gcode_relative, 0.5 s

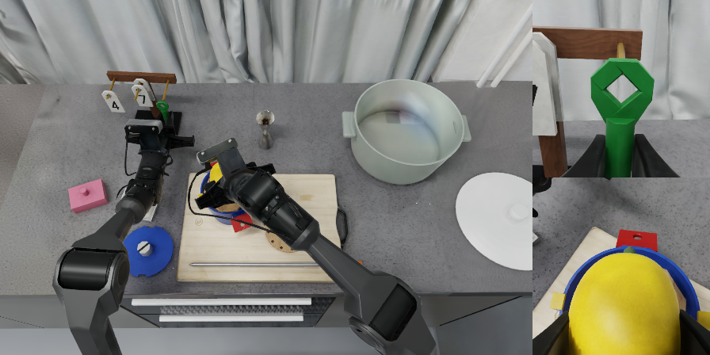R 376 86 178, 53 33 -79, 50 -87 -2, 58. L 592 255 120, 99 -7 -8, -7 -100 -1, 14. Camera 3 -2 870, 48 1 -87, 0 -100 -1

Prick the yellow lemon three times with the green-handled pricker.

T1 G91 G1 X0.0 Y0.1 Z-0.7 A0.0 B0.0 C0.0 S47.4
T2 G91 G1 X0.6 Y-0.5 Z1.6 A0.1 B-0.3 C-0.2 S7.2
